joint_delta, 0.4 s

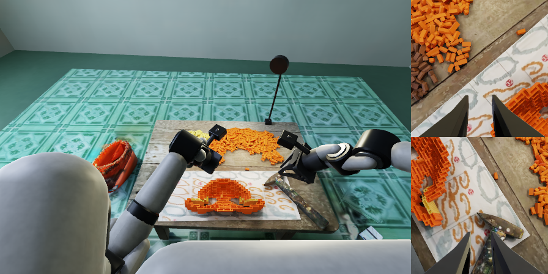R joints -21 77 -44 -128 35 30 -20, 428 -173 125, 30 48 -83, 85 -52 1, 20. L joints 2 20 -26 -126 -10 76 -30, 486 38 85, 37 -38 -85, -65 -75 6, 24. Torso joints 240. Base. Camera 66 58 641, 70 1 -71, 0 -100 -1

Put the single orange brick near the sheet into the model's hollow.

R510567518516587438529501 L500359471587454553595501 B500500500
